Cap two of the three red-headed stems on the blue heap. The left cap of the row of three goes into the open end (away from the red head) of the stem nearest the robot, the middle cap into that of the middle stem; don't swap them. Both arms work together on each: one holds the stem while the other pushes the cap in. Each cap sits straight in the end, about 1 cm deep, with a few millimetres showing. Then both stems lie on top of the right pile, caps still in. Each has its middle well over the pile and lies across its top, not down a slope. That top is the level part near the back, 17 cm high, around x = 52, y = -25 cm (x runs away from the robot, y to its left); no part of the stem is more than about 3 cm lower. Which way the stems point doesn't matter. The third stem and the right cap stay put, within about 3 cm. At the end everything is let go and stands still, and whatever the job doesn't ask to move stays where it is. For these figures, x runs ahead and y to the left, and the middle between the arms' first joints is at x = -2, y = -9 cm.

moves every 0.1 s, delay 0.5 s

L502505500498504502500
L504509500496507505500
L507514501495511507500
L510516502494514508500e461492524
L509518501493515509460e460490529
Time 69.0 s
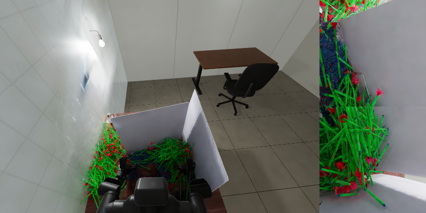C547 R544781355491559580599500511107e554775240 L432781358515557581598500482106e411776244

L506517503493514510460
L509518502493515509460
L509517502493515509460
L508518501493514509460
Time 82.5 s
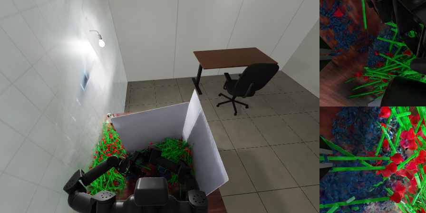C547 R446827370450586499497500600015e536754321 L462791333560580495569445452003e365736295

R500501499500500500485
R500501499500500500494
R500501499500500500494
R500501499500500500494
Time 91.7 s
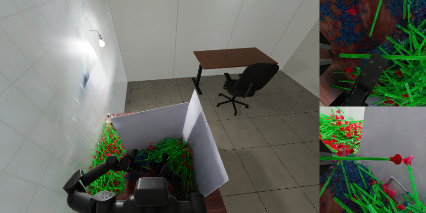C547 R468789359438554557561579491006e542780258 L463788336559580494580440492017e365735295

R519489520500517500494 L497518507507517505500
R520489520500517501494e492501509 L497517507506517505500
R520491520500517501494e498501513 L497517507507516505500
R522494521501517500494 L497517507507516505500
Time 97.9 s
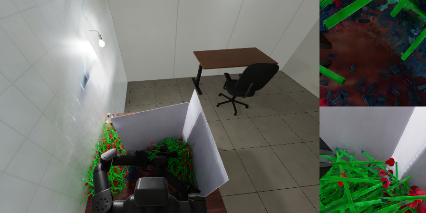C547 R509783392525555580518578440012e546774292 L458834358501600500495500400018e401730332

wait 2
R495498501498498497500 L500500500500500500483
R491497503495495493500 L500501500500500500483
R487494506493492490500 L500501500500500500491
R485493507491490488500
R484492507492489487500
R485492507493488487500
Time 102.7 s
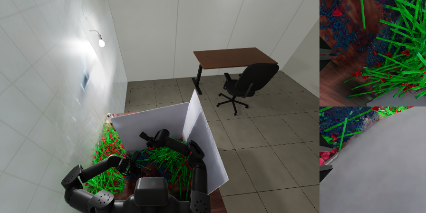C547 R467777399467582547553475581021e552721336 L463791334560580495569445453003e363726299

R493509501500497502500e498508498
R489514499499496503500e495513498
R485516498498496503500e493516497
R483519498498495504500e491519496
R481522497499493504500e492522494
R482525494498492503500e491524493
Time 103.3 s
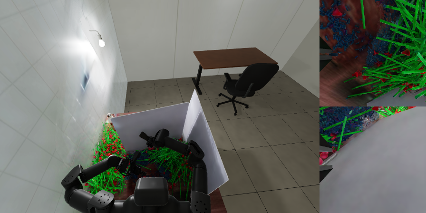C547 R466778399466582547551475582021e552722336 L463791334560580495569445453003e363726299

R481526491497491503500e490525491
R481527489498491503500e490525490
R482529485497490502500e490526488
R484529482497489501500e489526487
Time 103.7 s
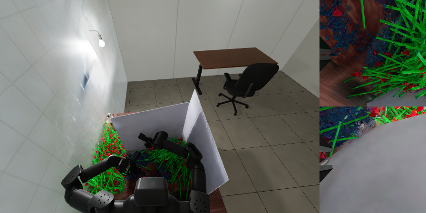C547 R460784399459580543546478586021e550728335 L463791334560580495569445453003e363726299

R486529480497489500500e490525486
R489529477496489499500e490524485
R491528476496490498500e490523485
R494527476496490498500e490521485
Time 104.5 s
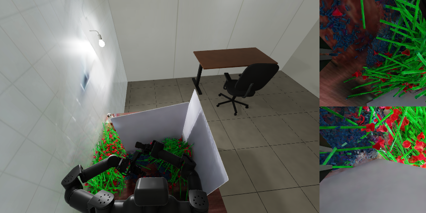C547 R448805388446581523517483597021e541747326 L463791334560580495569445453003e363726299

R501512486498496498500e496508492
R500507492e498505495
R500503497e498502498
hold
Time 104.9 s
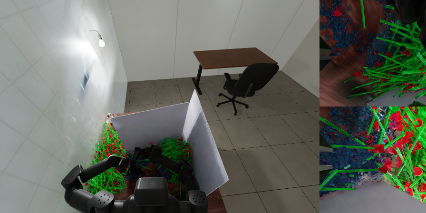C547 R446815379448585512502487599021e538754320 L463791334560580495569445453003e363726299

hold
hold
hold
R499503500
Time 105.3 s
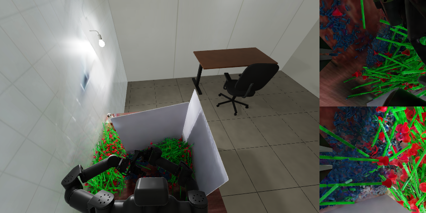C547 R446819375450586508497490599021e537757318 L463791334560580495569445453003e363726299

R499505500499502500500
R500507501
R500506501500502499500
R500507501500502499500
R499507500500502500500e500496503
R500508500500503500500e501496504
R502506503
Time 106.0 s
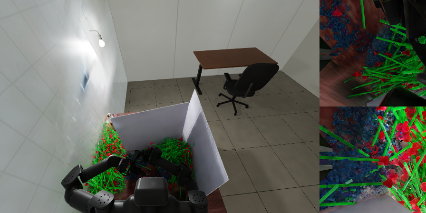C547 R446820375450586508498490599021e536757317 L463791334560580495569445453003e363726299

R502507501
R500507501
R500507500
R500507499
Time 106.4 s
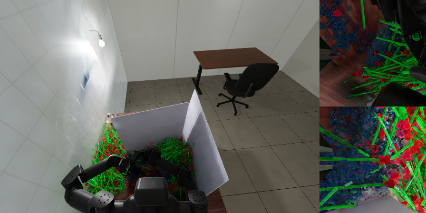C547 R445822375450586509502490600021e536757317 L463791334560580495569445453003e363726299

R500505499e501496504
R500504499e502495505
R503503503
R502504502
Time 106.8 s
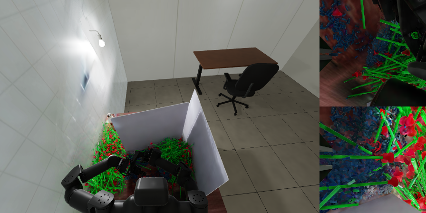C547 R446825376450586510503490599021e535757318 L463791334560580495569445453003e363726299

R501503501
R501503500
R501504500
R501504500e501495505
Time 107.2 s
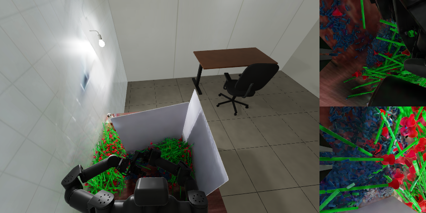C547 R445826375450586510502490599021e535756318 L463791334560580495569445453003e363726299

R500500500
R500500500500500500500
hold
hold
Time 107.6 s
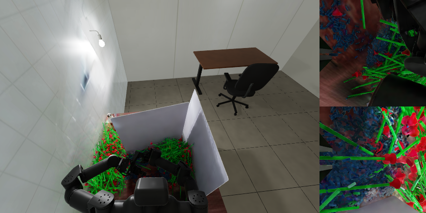C547 R446827375450586510502490599021e535756319 L463791334560580495569445453003e363726299

hold
hold
R500501500500500500478
R500502500500500500478
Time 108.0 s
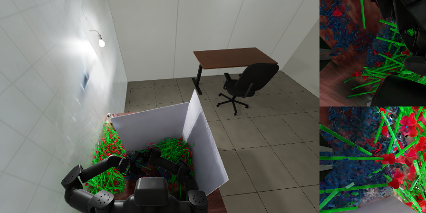C547 R445827375450586510502490599021e535755320 L463791334560580495569445453003e363726299

R501502500500500500489
R501502500500500500495
R501502500500500500495
R501502500500500499495
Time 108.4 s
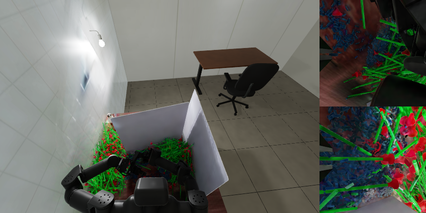C547 R445827375449586510503490599016e535755320 L463791334560580495569445453003e363726299

R503494500
R505486500
R505481498497507503495
R503479496494513507495
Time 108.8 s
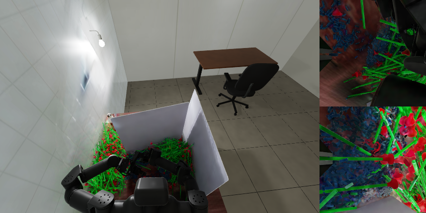C547 R445827375449585510502490599006e536755320 L463791334560580495569445453003e363726299

R503482494493514508495e514508493
R504484495493515508495e512508492
R505483497493515508495
R505484496493515508495
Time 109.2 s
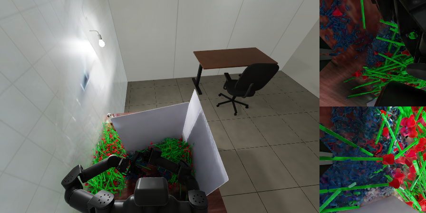C547 R446824375450586510505491599006e538755320 L463791334560580495569445453003e363726299

R505485496493515509495
R505486496493514509495
R507487497493515508495e504512484
R505485498493515509495e503511484
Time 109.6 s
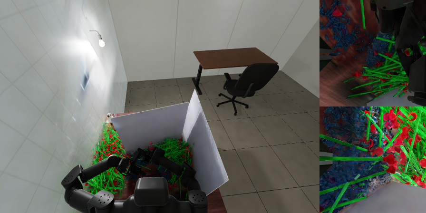C547 R448817373444582513527503596006e542758316 L463791334560580495569445453003e363726299

R508486500493515509495
R508488498493515509495
R506487497493515509495
R507487497493515509495e497511479
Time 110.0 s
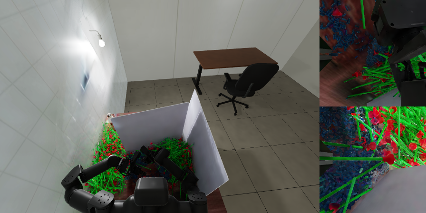C547 R451812371438577518546517587006e544765309 L463791334560580495569445453003e363726299

R507487497493515510495e499510480
R511489500493515509495
R508488498493515509495
R507488497494515509495
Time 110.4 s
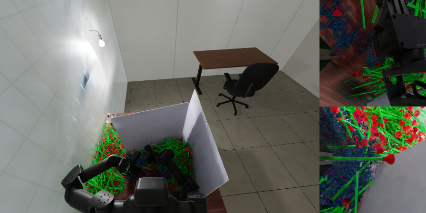C547 R455807371435571525562531572006e543770300 L463791334560580495569445453003e363726299

R508488496494515509495
R509489497493515509495
R509489496493515510495
R510489495494515509495
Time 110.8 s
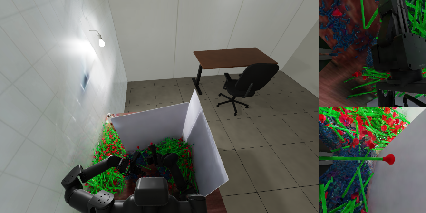C547 R458803370432566532571546554006e540775291 L463791334560580495569445453003e363726299

R509489493494514509495e505505474
R508487492494514509495e505504474
R508489490494514508495
R506487488494514509495
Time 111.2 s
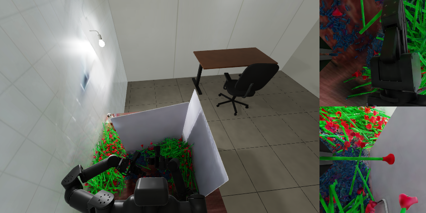C547 R462798368432561541573560532006e539778281 L463791334560580495569445453003e363726299

R505488489495512509495e503501474
R504490490496509507495e507500480
R502495494498505503495
R499497497
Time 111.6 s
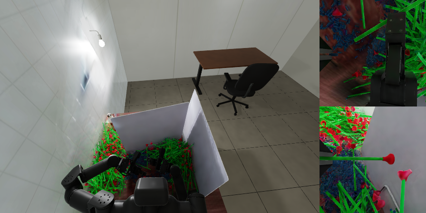C547 R466793366435557550569571510006e540780270 L463791334560580495569445453003e363726299

R499498500
R499497501
R499497501
R499497501
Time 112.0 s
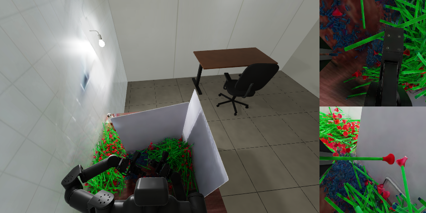C547 R468790362437554557562578494006e540780260 L463791334560580495569445453003e363726299

R499497501
hold
hold
hold
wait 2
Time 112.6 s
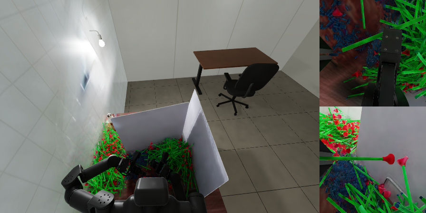C547 R468789361438554557561579493006e540780259 L463791334560580495569445453003e363726299

hold
L498500503501502500498
L496500506503504500498
L497499508503503500498
L500499507
L501499506
L500499505
L499500504
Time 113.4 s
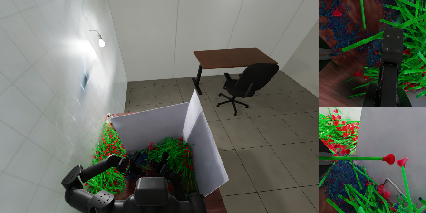C547 R468789362438553557561579494006e540780259 L463791334560580494568446451003e364726299

L498501503
L497501502
L497501503
L497501503498498501498
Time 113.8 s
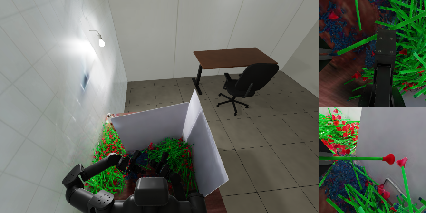C547 R468789362438553557561579494006e540780259 L462791337560580495567446448003e364727300

L498501503497496501498
L500500503494491501498
L501499503491486502498
L502499503490485502498
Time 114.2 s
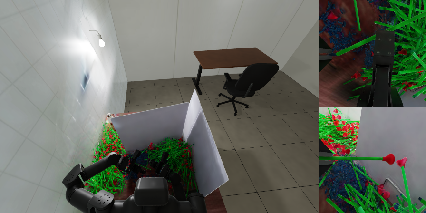C547 R468789362438553557561579494006e540780259 L462791337560580494566446448003e365727301

L502499503490485501498
L502499503490486501498
L502499502491488501498
L501500502495493501498
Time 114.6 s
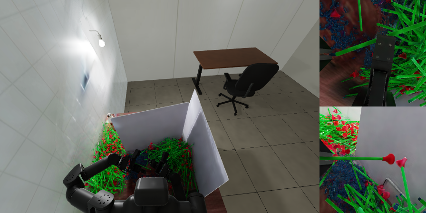C547 R468789362438553557561579494006e540780260 L463790337560580494571443459003e365727301

L501501503
L500501503
L500501502
L499500502
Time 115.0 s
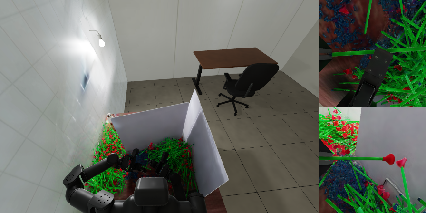C547 R468789362438553557561579494006e540780260 L464789338560580494578440483003e364727300

L499500502
L499500502
L499500502
hold
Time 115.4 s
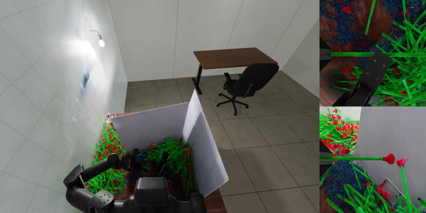C547 R468789362438553557561579494006e540780260 L465789339560580494579440488003e365728300

hold
hold
hold
L500500501501500500515
L500500501501500500515
L500500501500500500512
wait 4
L499499496
L498499492
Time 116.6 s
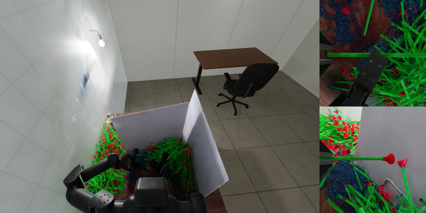C547 R468789362437553557561579494006e540780259 L464789340559580495579440488016e364727300

R507498504500504500495e516500504 L495497489
R512496509501508500495e519500503 L494495488
R518491512502512499495 L490490488500500500509
R522488516501516500495 L487485488500500499509
R524488517500517501495e500500497 L485482492500500500516
R526488518500518501495e504500501 L484481495500499500512
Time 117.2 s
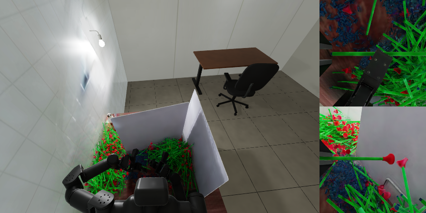C547 R468789362438553558561579493006e540780259 L464789337559580494579440488017e363726299

R524488517501517499495 L487485497501499500520
R522488516501517500495 L490489498501500500515
R522489516501518501495e495500506 L496494499500500500509
R523492515500518502495e499501511 L499498501
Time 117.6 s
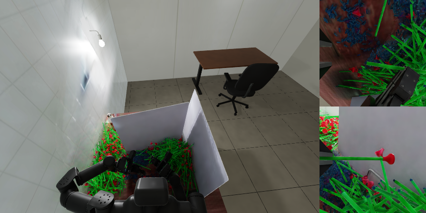C547 R477786368452553570559578481006e542780258 L460784332560580494579440488026e360722293

R522494516500517501495
R523495517500518501495
R523498516499518501495e495500518
R523500516499517501495e502500523
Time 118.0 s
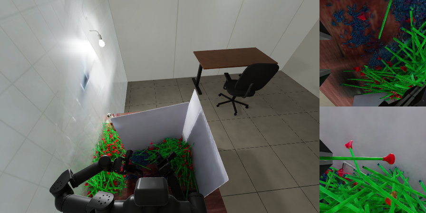C547 R489782376473553581552578466006e540780259 L455779331560580494579440488047e357718289

R524502517500517500495
R525505516500517501495
R525511515499517502495e502497525
R526514515499517501495e504496528
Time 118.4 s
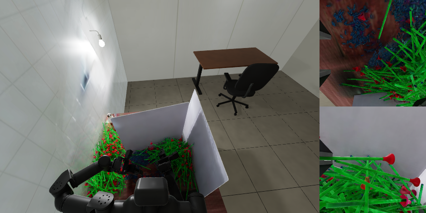C547 R500780383496553585540579453006e537780263 L455778331560580495579440488047e357718289

R515508510500510500495
R508505506500505500495
R509508505500506501495e506497513
R507507504500505501495e512497515
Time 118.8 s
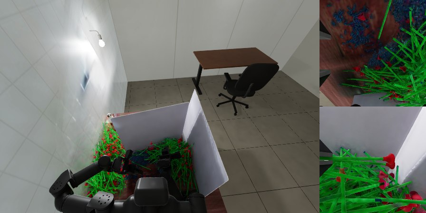C547 R512782389517554582525578443006e536779271 L455778331560580495579440488047e357718289

R501503502
R498501500500499500514
R499502500500499500506e514497510
Re513497510
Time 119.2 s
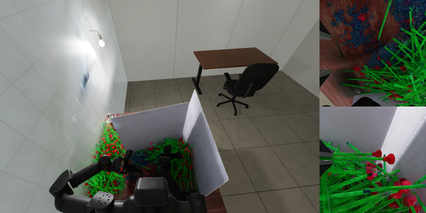C547 R519787392529555578515578439006e537778278 L455778331560580495579440488047e357718289

R499498502
R497495497
R497492494
R492486490
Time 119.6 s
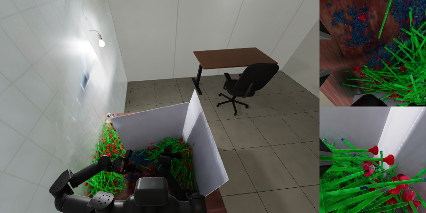C547 R520789393531556577513578439010e540778281 L455778331560580495579440488047e357718289

R488482486e506498507
R484483486500500501519e503498508
R485483491502499500519
R485488492501499500513
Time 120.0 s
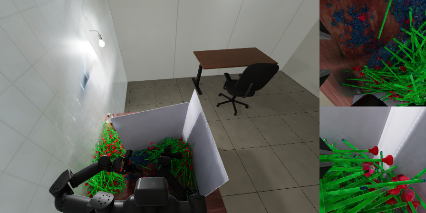C547 R520787392531555578514578439012e543777283 L455778331560580495579440488047e357718289

R488491493
R491494495
R493494496500499501518
R493495496500500501517
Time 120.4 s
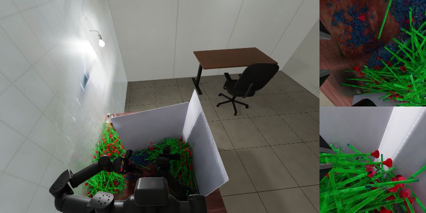C547 R516781387531555577513578439022e543777284 L455778331560580495579440488047e357718289

R493495497501500500511
R494496497
R495497497
R494496497
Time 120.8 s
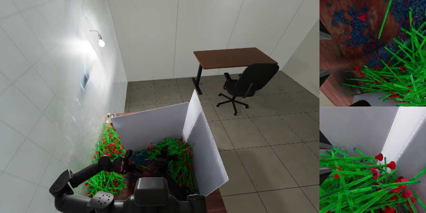C547 R512778385531555577514578439033e541777284 L455778331560580495579440488047e357718289

R495496497
R497498498
R498499499e497501497
R498499500e497501497
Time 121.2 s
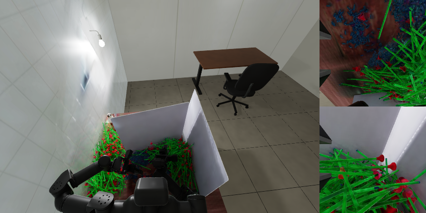C547 R510776383531555578514578439047e540777284 L455778331560580495579440488047e357718289

hold
hold
hold
hold
